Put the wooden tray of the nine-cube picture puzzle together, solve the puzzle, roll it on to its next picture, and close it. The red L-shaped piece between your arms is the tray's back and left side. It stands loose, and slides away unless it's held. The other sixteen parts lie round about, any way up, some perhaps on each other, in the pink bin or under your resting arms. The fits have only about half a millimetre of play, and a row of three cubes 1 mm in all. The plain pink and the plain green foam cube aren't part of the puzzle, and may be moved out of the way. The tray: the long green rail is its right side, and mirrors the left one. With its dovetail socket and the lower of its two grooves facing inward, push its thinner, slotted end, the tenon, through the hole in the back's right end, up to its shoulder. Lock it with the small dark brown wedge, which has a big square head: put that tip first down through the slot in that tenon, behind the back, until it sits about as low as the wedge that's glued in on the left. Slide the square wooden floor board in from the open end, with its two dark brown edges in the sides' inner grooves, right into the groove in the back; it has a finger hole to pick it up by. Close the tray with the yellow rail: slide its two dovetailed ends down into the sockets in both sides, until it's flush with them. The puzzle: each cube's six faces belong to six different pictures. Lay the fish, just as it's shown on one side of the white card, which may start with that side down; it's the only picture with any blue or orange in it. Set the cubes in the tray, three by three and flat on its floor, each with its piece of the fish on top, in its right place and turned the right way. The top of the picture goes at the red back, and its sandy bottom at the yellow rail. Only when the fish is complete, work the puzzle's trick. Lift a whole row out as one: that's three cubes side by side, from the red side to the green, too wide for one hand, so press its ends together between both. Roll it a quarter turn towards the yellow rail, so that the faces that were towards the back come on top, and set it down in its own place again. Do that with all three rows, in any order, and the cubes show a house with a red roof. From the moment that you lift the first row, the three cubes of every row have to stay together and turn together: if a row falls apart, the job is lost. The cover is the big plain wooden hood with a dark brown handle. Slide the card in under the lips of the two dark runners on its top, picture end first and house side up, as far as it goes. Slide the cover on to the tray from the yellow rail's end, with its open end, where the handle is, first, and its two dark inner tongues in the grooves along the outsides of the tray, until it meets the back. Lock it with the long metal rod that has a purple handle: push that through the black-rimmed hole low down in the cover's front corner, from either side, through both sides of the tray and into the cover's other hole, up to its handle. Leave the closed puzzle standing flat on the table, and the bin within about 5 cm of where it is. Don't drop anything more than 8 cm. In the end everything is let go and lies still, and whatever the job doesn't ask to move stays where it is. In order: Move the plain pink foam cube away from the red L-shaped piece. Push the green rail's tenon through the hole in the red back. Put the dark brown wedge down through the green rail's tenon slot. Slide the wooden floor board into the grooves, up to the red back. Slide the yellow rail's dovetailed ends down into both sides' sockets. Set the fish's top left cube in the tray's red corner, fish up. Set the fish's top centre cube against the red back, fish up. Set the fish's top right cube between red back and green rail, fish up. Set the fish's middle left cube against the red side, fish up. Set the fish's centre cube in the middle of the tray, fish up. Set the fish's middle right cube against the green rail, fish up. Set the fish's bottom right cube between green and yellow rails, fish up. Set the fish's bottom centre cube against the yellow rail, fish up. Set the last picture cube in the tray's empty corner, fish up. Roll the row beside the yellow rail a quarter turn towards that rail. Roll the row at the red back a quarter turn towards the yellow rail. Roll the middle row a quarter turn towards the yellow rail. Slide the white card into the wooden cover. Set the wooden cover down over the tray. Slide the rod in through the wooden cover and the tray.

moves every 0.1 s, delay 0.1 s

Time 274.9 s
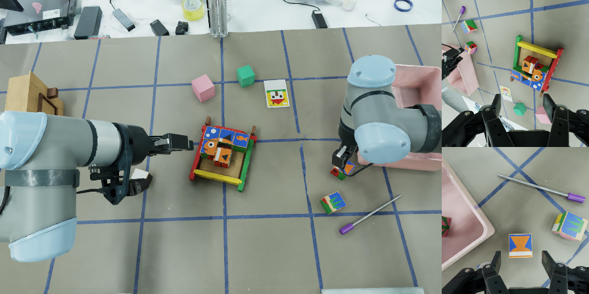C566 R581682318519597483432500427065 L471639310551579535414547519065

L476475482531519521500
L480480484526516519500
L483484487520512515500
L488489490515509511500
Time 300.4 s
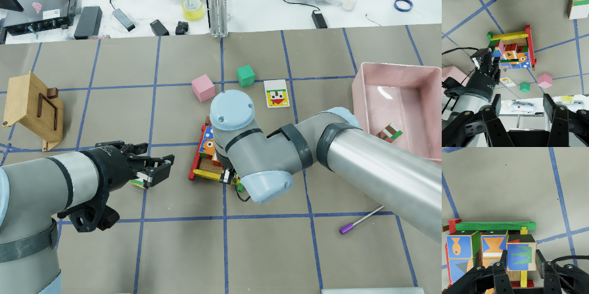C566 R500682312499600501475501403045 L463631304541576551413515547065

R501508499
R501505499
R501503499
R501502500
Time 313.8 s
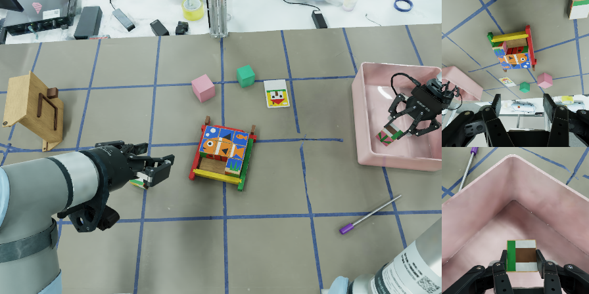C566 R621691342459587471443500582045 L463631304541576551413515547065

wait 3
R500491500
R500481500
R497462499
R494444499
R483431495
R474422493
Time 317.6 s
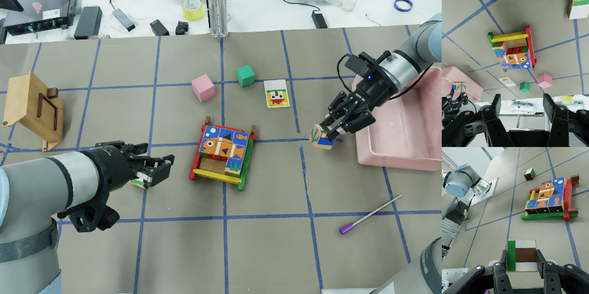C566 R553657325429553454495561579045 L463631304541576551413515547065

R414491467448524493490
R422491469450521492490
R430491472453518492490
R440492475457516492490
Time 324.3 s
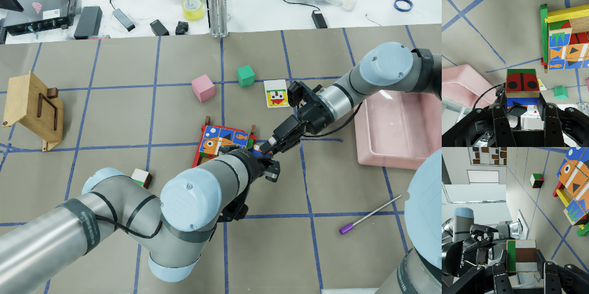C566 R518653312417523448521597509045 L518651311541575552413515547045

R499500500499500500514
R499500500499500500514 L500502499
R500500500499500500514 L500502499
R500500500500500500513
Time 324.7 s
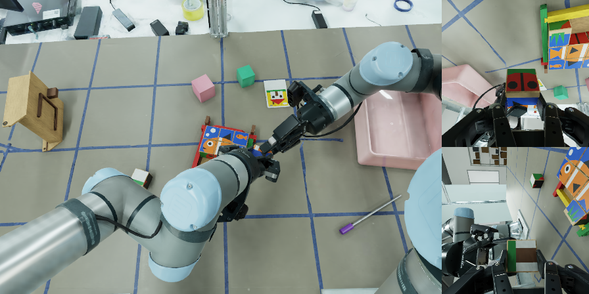C566 R518653312417523448521597509059 L518652311541575552413515547045

hold
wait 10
R512497508
R536490523
R548486531
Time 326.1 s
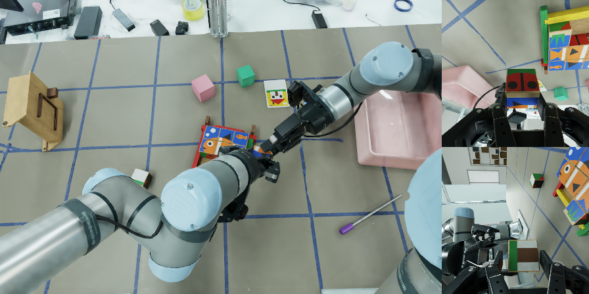C566 R521652314417523448522597509059 L518652310541575552413515547045

R543488527
R531492519
R518496511
R509498506
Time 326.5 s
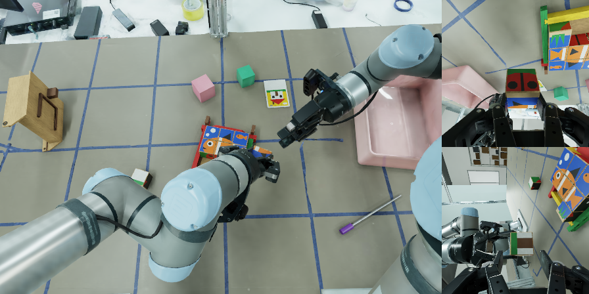C566 R530650319417523448522597509059 L518652310541575552413515547045

R504499503
R502500502
hold
hold
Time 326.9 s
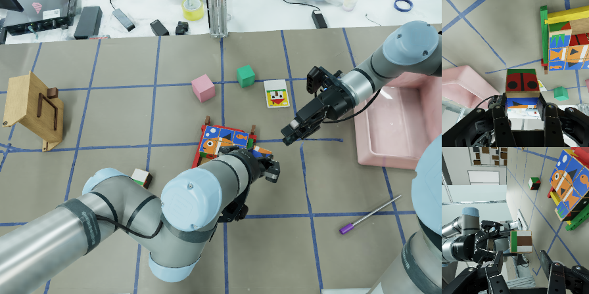C566 R531649320417523448521597510059 L518652310541575552413515547045

hold
R500500500515495510500
R500500500531491520500
R500500500546487529500
R500500500556484535500
R500500500561483539500
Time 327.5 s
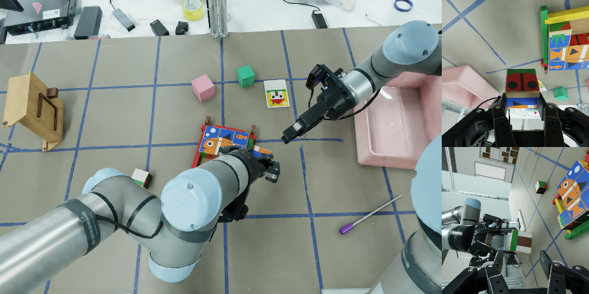C566 R531649320418523448503593536059 L518652310541575552413515547045

R500500500564482540500
R499500500565482541500
R499500500565482541500
R499500500550486532500
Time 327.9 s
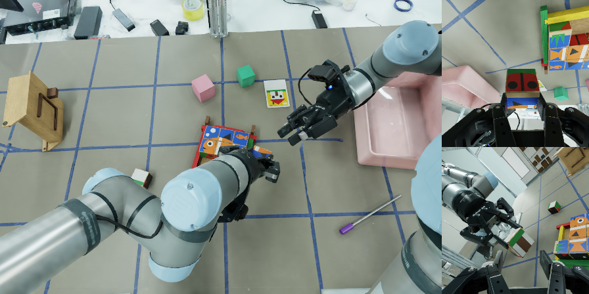C566 R531649320418523448465551578059 L518652310541575552413515547045

R499500500534491522500
R500499500519495512500
R500499500510497506500
R500500500504499503500
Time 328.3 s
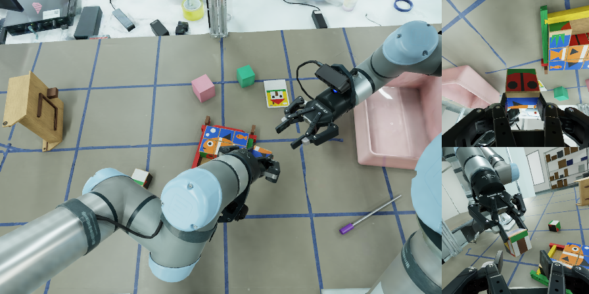C566 R531649320418523448455528585059 L518652310541575552413515547045

R500499500
R500499500
R500500500
R500499499502500500500
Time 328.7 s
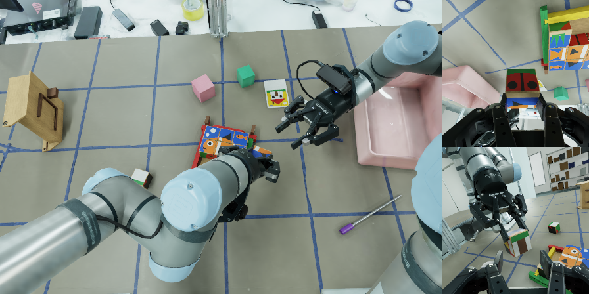C566 R531649319417523448454526585059 L518652310541575552413515547045

R500498499508500501500
R500495497517500503500
R500492495528500505500
R500488494539500507500
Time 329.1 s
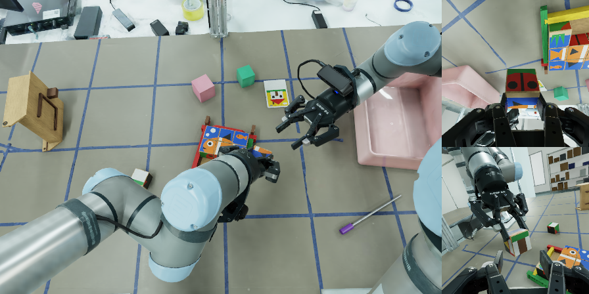C566 R531648319417527451453515587059 L518652310541575552413515547045

R500485492549499508500
R500483491558497509500
R500480489566495509500
R500479488572493507500
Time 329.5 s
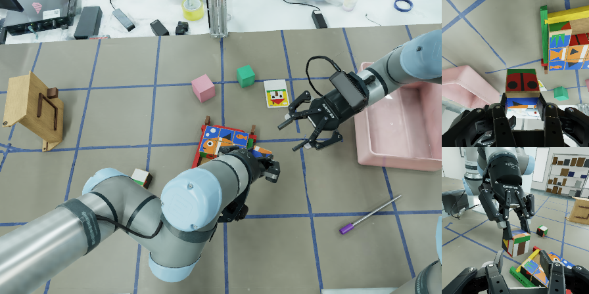C566 R531645317415540465452471583059 L518652310541575552413515547045

R499477486576491506500
R499477485579489503500
R498477483579487500500
R497478482578486497500
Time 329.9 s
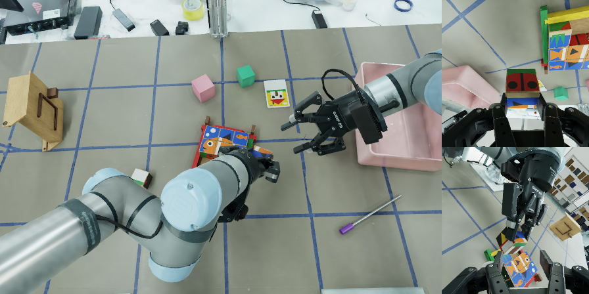C566 R531640314415551486449430551059 L518652310541575552413515547045

R496479481575485495500
R496481481570485493500
R496483482563486491500
R496486484554487491500
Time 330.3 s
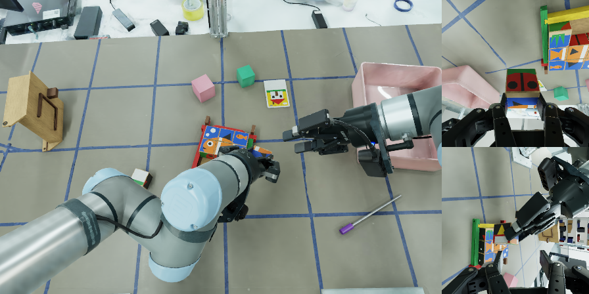C566 R530635309418556510443418496059 L518652310541575552413515547045

R496489486544490492500
R497493490532492493500
R498495493520495496500
R498497496512497497500
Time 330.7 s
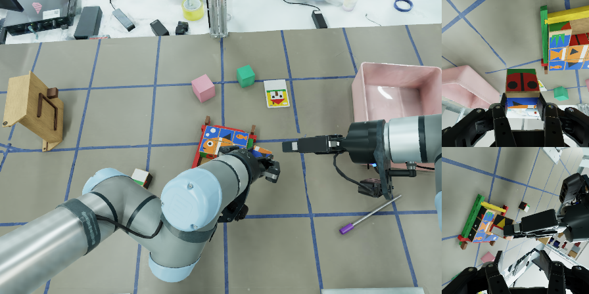C566 R529633306420556523439429464059 L518652310541575552413515547045

R499498498506499499500
R499499499503499499500
hold
hold
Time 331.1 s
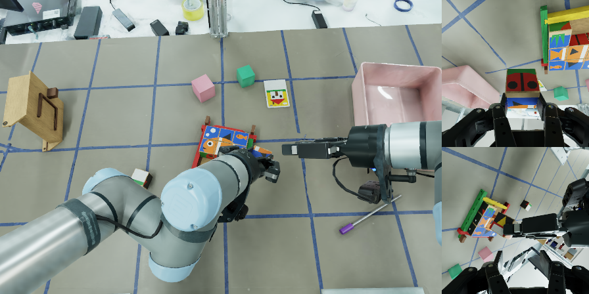C566 R529633306421556524439431460059 L518652310541575552413515547045

hold
L469527516497493506490
L408575539491480517490
L409575537491480517490
L423563530492483515490
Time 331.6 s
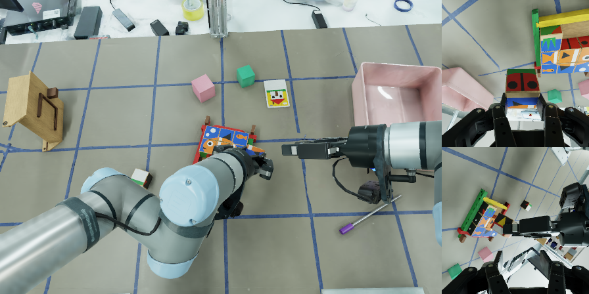C566 R529633306421556524439432460059 L507661316531579552409510539045

L417564524491483515490
L440546515493488511490
L456534510495491508490
L473521505497494505490
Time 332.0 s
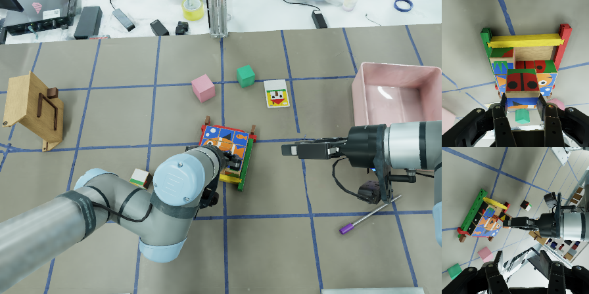C566 R529633306421556524439432460059 L489675322515585550404501526045

L486511502498497503490
L493506501
L497504500
L498502500
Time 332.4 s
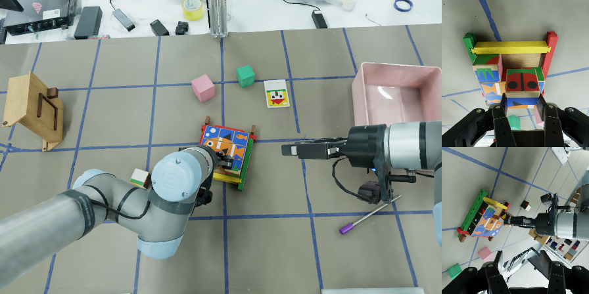C566 R529633306421556524439432460059 L487676322512586549403500525045

L499502500
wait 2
L499511501
L499530501
L499539500
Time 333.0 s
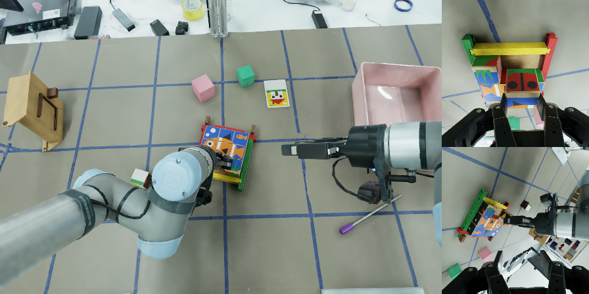C566 R529633306421556524439432460059 L486678322512586549403500524045

L499535499
L499525499
L499515499
L500508499
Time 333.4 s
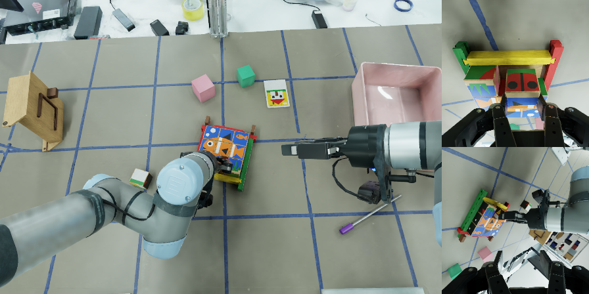C566 R529633306421556524439432460059 L486686322512586549403500524045

L500503500
hold
hold
hold
